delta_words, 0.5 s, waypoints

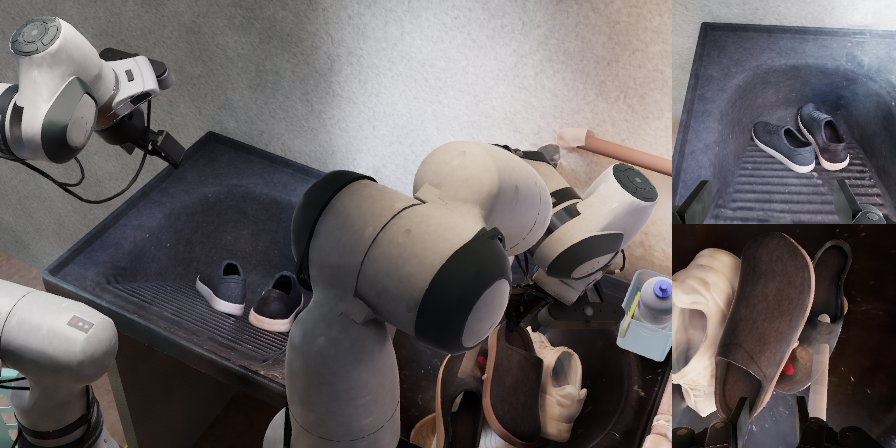R 300 992 906, -24 96 17, -96 -21 -18, 39. L -293 808 1102, 24 86 44, 89 -1 -47, 89. Camera 1085, 0 65 76, 100 0 0

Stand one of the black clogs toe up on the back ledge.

R right 11 down 29 away 23 tipnear 6 cw 16 tipleft 8 open 1
